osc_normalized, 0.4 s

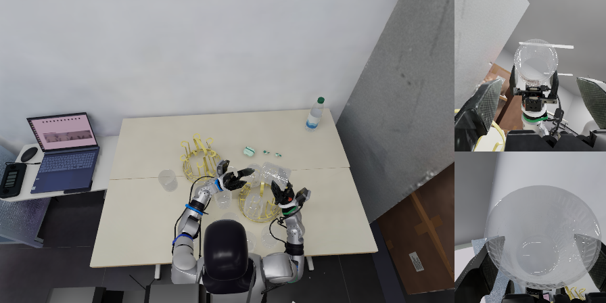R 279 -181 330, 58 34 74, 79 -46 -41, 75. L 310 -86 289, -11 -80 59, -77 45 45, 81. Camera -129 -6 1128, 55 -1 -83, -6 -100 -3

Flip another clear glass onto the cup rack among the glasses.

[0.000, 0.000, 0.000, 0.000, 0.000, 0.000, -0.42, -0.008, -0.083, 0.080, -0.002, 0.006, -0.001, -1.00]
